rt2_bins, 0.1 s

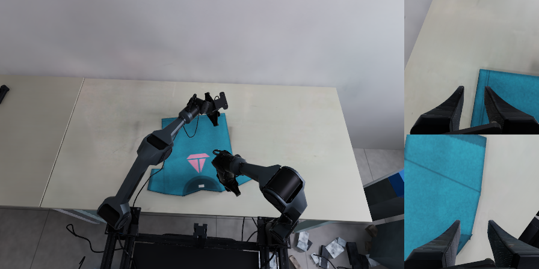R 169 -118 44, -9 -19 -98, -82 -54 18, 38. L 537 -55 47, 44 -39 -81, -89 -32 -33, 31. Camera -127 -18 1044, 47 3 -88, 7 -100 1

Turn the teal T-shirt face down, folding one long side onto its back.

0 128 128 126 128 128 128 158 128 128 126 128 128 128 177
